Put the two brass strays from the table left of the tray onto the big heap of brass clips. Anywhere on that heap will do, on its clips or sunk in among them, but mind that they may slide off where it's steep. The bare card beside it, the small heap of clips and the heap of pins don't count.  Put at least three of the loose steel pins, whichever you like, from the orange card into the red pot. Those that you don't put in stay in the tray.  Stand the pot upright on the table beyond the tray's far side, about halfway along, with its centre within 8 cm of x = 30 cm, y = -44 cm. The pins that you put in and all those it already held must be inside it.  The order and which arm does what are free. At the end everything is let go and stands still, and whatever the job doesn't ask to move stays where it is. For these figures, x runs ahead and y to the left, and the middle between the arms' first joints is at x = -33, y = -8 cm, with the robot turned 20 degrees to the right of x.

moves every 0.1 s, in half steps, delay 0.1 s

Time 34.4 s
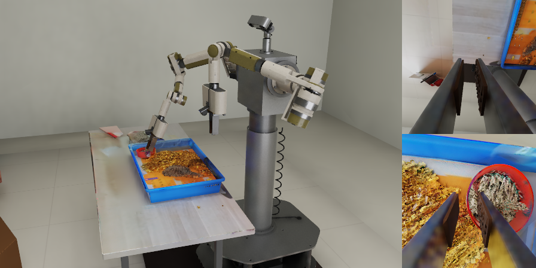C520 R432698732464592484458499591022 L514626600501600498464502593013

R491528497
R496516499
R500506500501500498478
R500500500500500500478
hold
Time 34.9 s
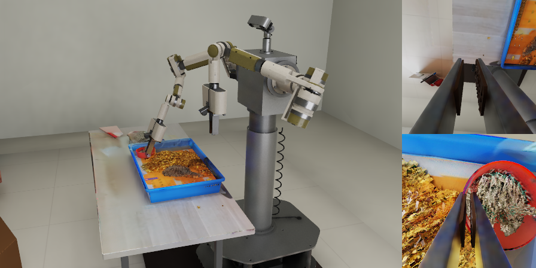C520 R430702732464592484458499591004 L514626600501600498464502593013

hold
hold
R501488496
R502476494
R502472494
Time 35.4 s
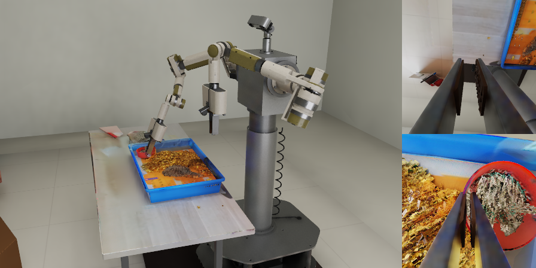C520 R431701732464592484458499591004 L514626600501600498464502593013

R502472494
R502470494
R501474496
R501474496
R502474494
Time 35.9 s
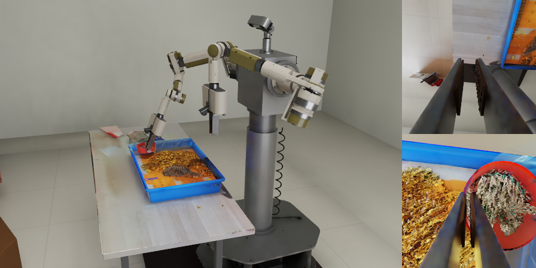C520 R431694730464592484458499591004 L514626600501600498464502593013

R502472494
R502470494
R502470494
R502474494
R502474494
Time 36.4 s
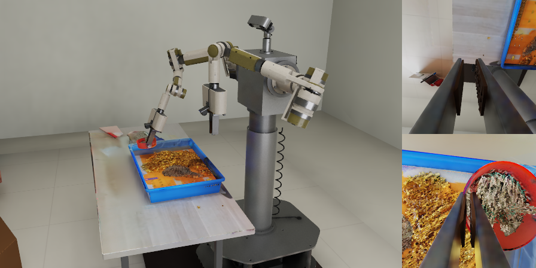C520 R432686729464592484458499591004 L514626600501600498464502593013

R502472494
R502470494
R502470494
R502472494
R502476494
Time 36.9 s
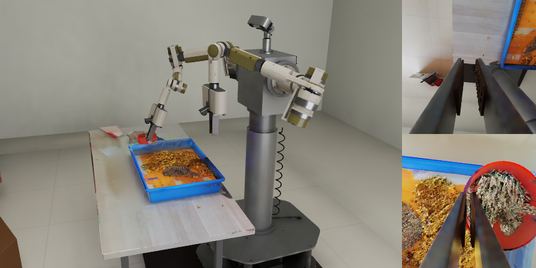C520 R433680728464592484458499591004 L514626600501600498464502593013

R499486497
R498494499
hold
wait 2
R496502494
R486508480500498500497
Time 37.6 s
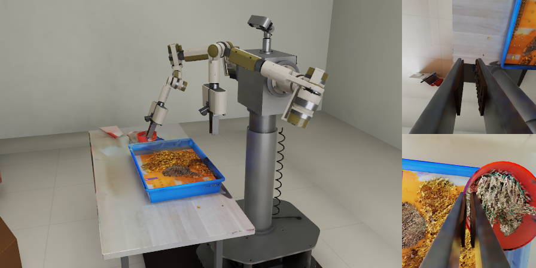C520 R433677727464592484458499591004 L514626600501600498464502593013

R472514460503494499497
R461518439503492499497
R454522422502492501497
R451526412502490501497
R454530405504488501497
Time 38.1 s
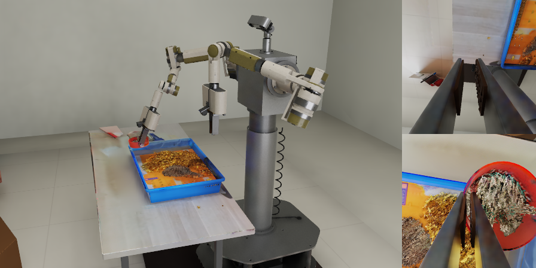C520 R423681713465592483453498588004 L514626600501600498464502593013

R457530401504490501497
R462528399502490501497
R469528404503488503497
R477526411503488503497
R485522418503490503497
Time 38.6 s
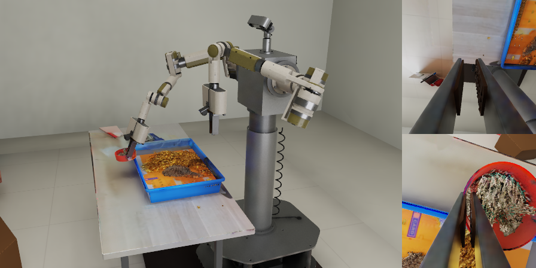C520 R411690686465592482443494582004 L514626600501600498464502593013

R491518431503492503497
R498514446502492501497
R499510461
R500506477502498501497
R502502490
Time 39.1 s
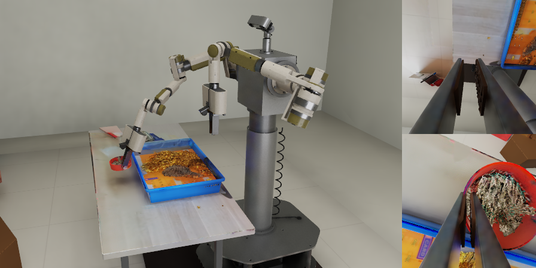C520 R410693675465592482439492579004 L514626600501600498464502593013

hold
hold
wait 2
R500512500
R500524500
R502530501
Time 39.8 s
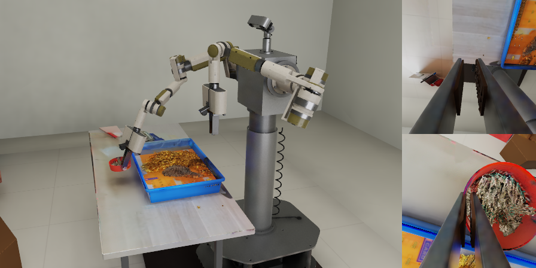C520 R409695674464592483439491579004 L514626600501600498464502593013

R502530501
R502530501
R502528501
R503530499
R501530498
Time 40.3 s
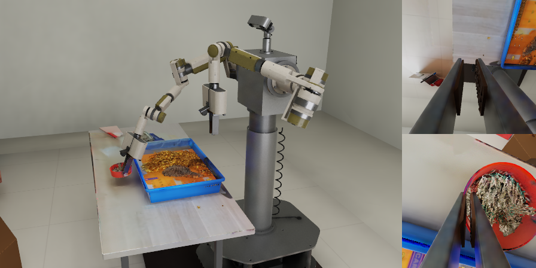C520 R410702674465592483439491579004 L514626600501600498464502593013

R500530500
R502530501
R502528501
R502528501
R500528500
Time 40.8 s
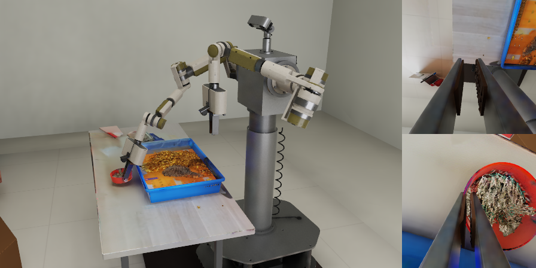C520 R410711674465592483439491579004 L514626600501600498464502593013

R501528498
R503518499
R503512499
R500514500
R502510501500500500515
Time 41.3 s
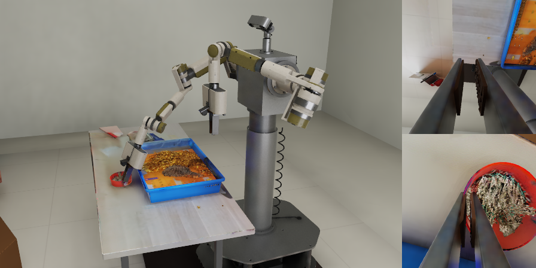C520 R409714673464592483439491578004 L514626600501600498464502593013

R502504501500500500515
R499502502498500499507
hold
hold
hold
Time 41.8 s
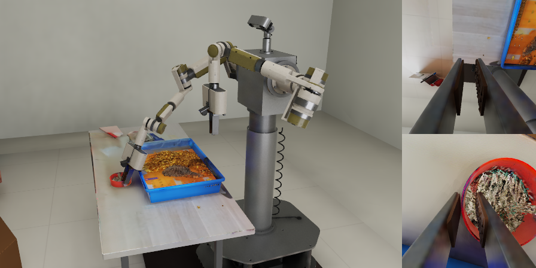C520 R409715674464592482438491578018 L514626600501600498464502593013

R502488501
R500476500
R498472499
R497470501
R498470499
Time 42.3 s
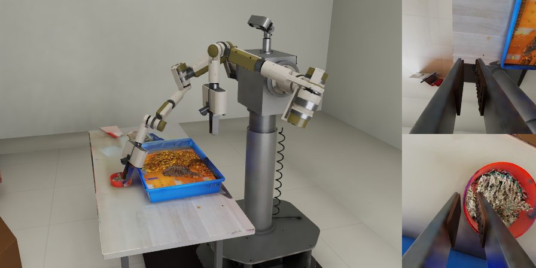C520 R410710674465592482438492578018 L514626600501600498464502593013

R497470501
R498474499
R498486499
R500496500
hold
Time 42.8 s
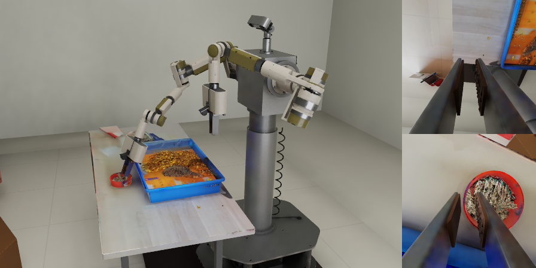C520 R410706673465592482438492578018 L514626600501600498464502593013

hold
hold
R495496507
R483488528501502498500
R469474557501506498500
R457460584499508497500
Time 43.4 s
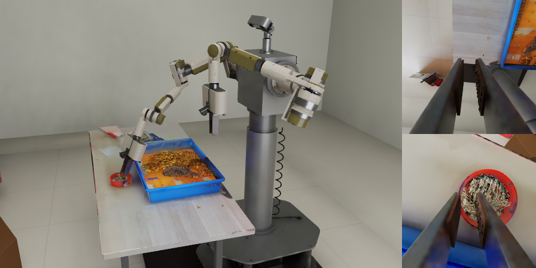C520 R408704677465592482439492579018 L514626600501600498464502593013

R452448608499508496500
R455438629500510494500
R466428641500512494500
R477422651500510494500
R493422655498510493500
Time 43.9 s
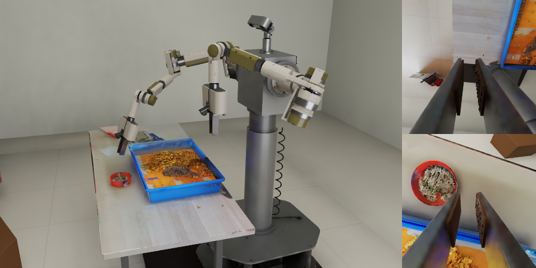C520 R399687712470594485446496584018 L514626600501600498464502593013

R509426650498510493500
R523432640500508494500
R531440624500508494500
R533450601499506496500
R528464576501504498500
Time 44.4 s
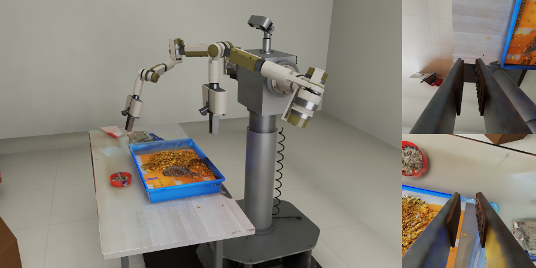C520 R406671745475596487452499588018 L514626600501600498464502593013

R518480545
R506492517
R501498504
hold
hold
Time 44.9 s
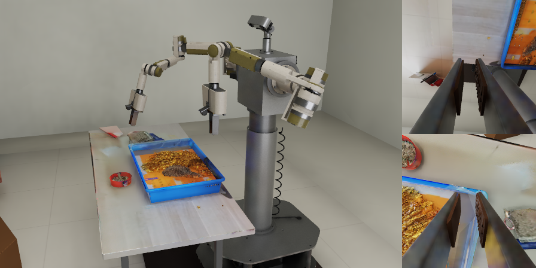C520 R408668751475596488453499588018 L514626600501600498464502593012

hold
L492510504
L473542516494498498500
L449582535491498495500
L435622562491502495500
L430656592491504495500
L440678623495506496500
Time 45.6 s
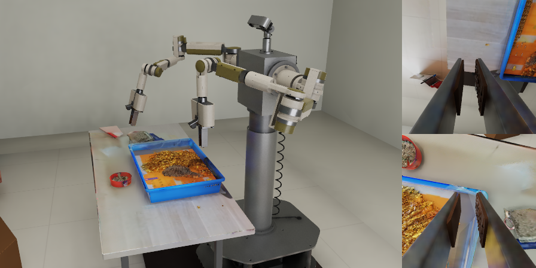C520 R408668751475596488453499588018 L500650612503600491464509593012

L457686653501510498500
L479680675504512499500
L499662685508512501500
L515632676512510502500
L523594642513506500500
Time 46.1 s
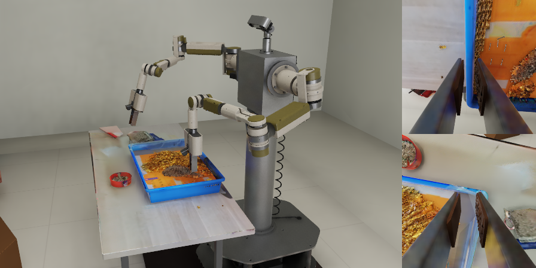C520 R408668751475596488453499588018 L494693654500600496471504596012

L520552590509504499500
L510520538
L502504507
hold
hold
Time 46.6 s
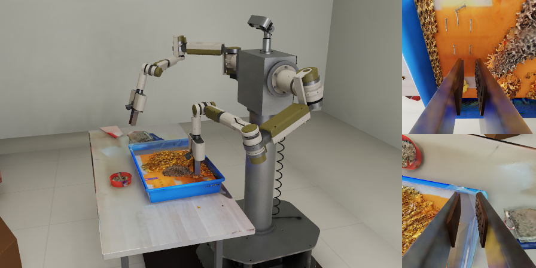C520 R408668751475596488453499588018 L496700666501600500472500596012

hold
L496512499
L492522499
L490526498
L489526500500502500500
L489528500
L492526499
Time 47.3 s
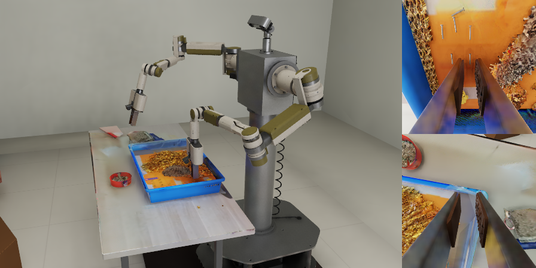C520 R408668751475596488453499588018 L493706665500600500473500596012

L492524499
L494516500500502500500
L498510499
L500510500
L500506500500500500488
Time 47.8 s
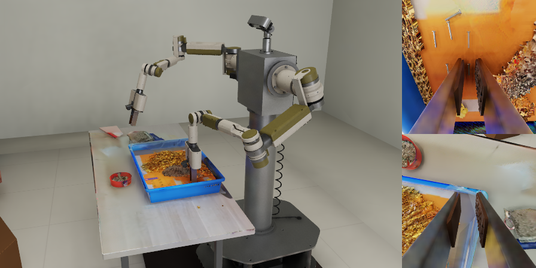C520 R408668751475596488453499588018 L492710665500600500474501596012

L500500500500500500488
hold
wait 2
L500488500
L500476500
L500472500
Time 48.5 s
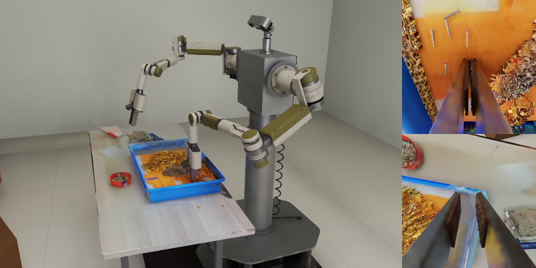C520 R408668751475596488453499588018 L492708665500600500474500596001

L500472500
L498470499
L498470499
L498472499
L500486500
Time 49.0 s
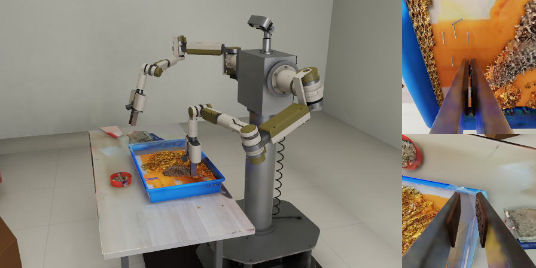C520 R408668751475596488453499588018 L492701665500600500474500597001

L499496502
hold
hold
L483502505501502503499
L444506518507506511499
L392506535509512522499
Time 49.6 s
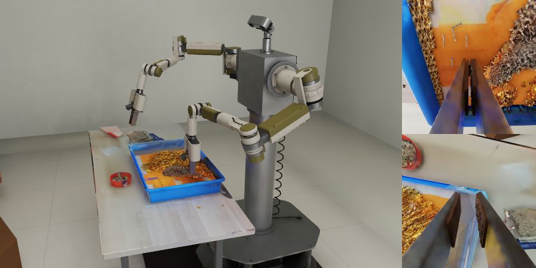C520 R408668751475596488453499588018 L489701666498600501475499597001

L348504545510516531499
L318498549509522539499
L305488546505526544499
L304478542500528547499
L316468533493530549499
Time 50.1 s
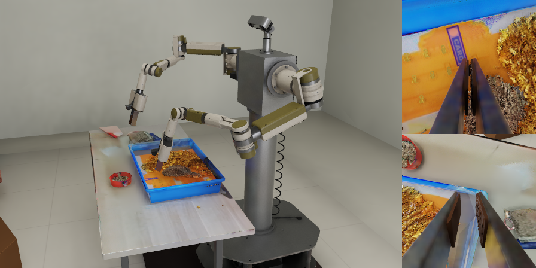C520 R408668751475596488453499588018 L444700677466593512498487599002

L340462525490528545499
L370462519488524538499
L406468513488518528499
L448480509492510516499
L481492506497504508499
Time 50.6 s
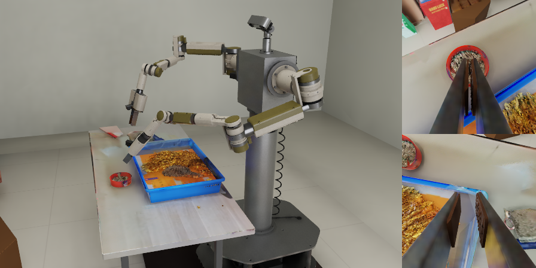C520 R408668751475596488453499588018 L409691682439578514522499597002

L497498503
hold
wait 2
L495512502
L482546504502500501499
L472582507503500503499
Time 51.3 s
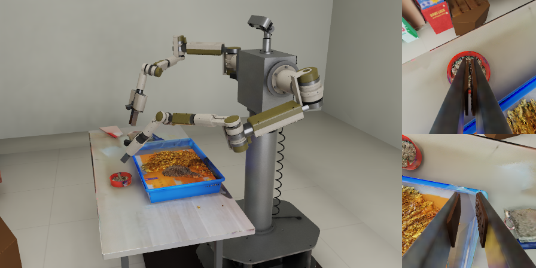C520 R408668751475596488453499588018 L406693682437576515523501597002

L476602506
L488596504499498502499
L498564506
L502528505
L499504502
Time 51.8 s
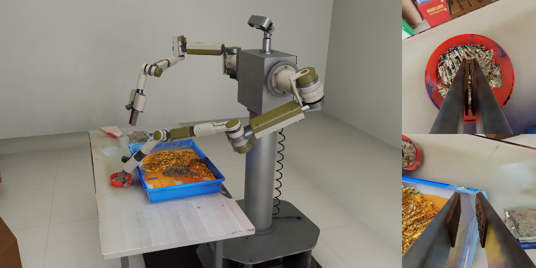C520 R408668751475596488453499588018 L402713682435575515523500597002

hold
hold
hold
L500500500499500502514
L500500500499500502511
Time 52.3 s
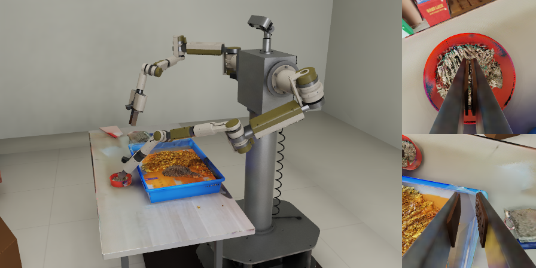C520 R408668751475596488453499588018 L402713682435575514523501597005

hold
hold
hold
hold
hold
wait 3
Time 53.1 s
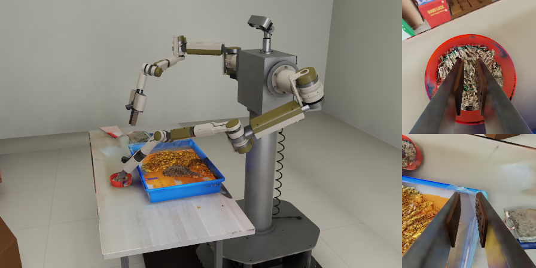C520 R408668751475596488453499588018 L402713682435574514523501597012

L500488500
L502460501503502499500
L507428498
L513406494
L519402490
L522414487
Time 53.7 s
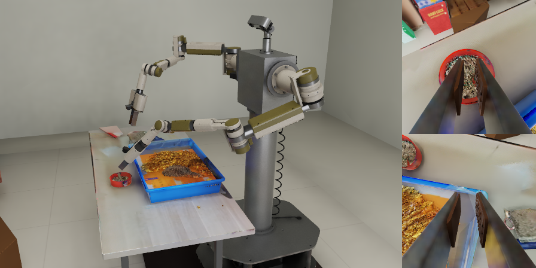C520 R408668751475596488453499588018 L405698683436575516523499597012

L515444488497500501500
L505476493
L501494498
hold
hold
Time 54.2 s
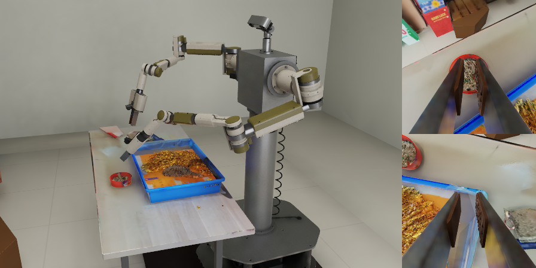C520 R408668751475596488453499588018 L407688681435575515523501597012

hold
L510504497501498496500
L534516493506492489500
L571530487510484478500
L608538478512480468500
L640542472512476462500
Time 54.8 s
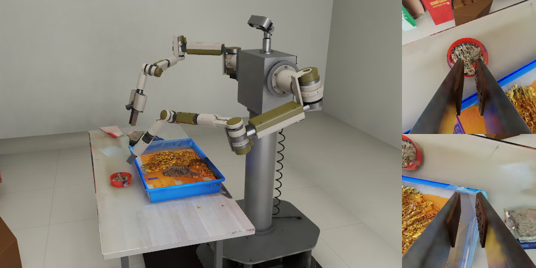C520 R408668751475596488453499588018 L422693679446583514512491599012

L666542465508474456500
L687534459504474453500
L698524453500474453500
L698514446494478457500
L685504448492482463500
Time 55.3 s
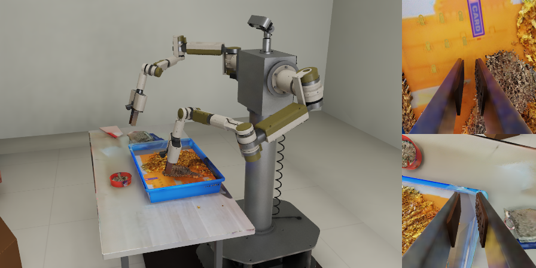C520 R408668751475596488453499588018 L466701670479597507485489598012

L658496451492484469500
L619492458492488476500
L571494475494494487500
L525498490
L505500498
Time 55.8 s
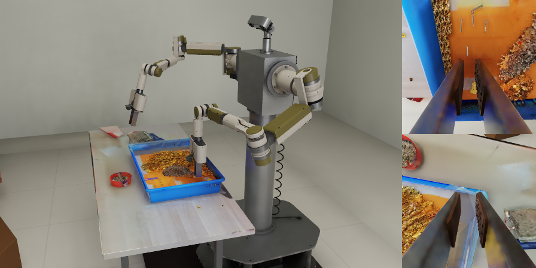C520 R408668751475596488453499588018 L498700660500600500473500596012

hold
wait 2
L496512499
L491522497
L489526496
L488526498
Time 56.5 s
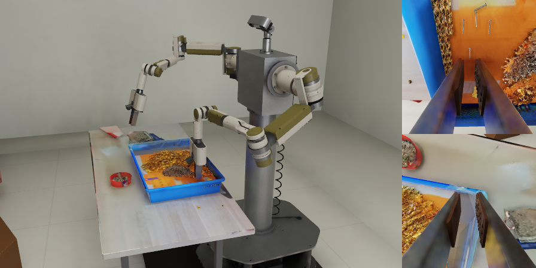C520 R408668751475596488453499588018 L497703659500600500473500596012

L488526498
L491524497
L491522497
L494514498
L500508500
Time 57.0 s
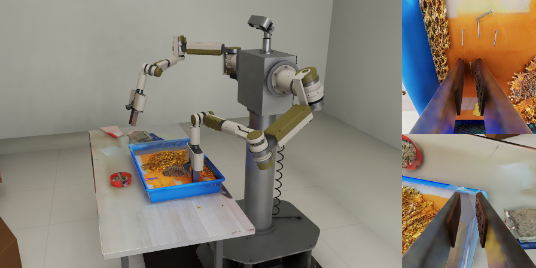C520 R408668751475596488453499588018 L494709658500600500473500596012

L499508502
L499506502500502500488
L502502501500502500488
hold
hold
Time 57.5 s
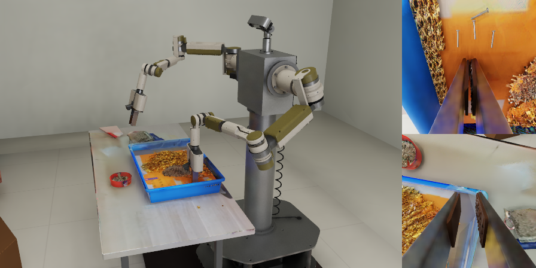C520 R408668751475596488453499588018 L494710659499600500474499597002

hold
L500488500
L500476500
L498472499
L498472499
L498470499
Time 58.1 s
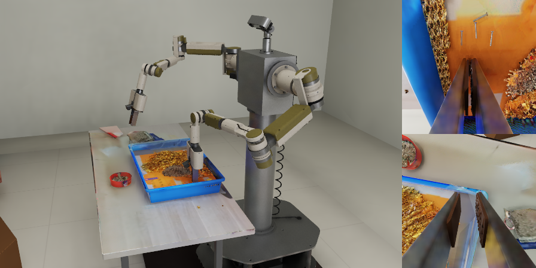C520 R408668751475596488453499588018 L494705659500600500474500597002

L500470500
L500472500
L498486499
L498496499
hold
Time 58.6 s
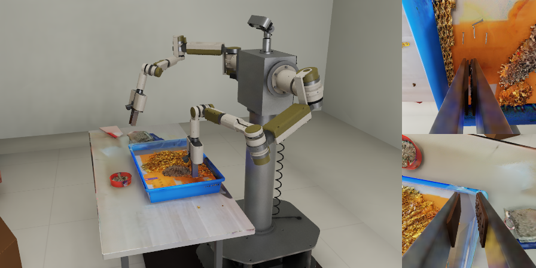C520 R408668751475596488453499588018 L494700659500600500474500597002

hold
L483502505501502503499
L441504521505506510499
L386506537509510522499
L341502551509516533499
L312496555508522541499
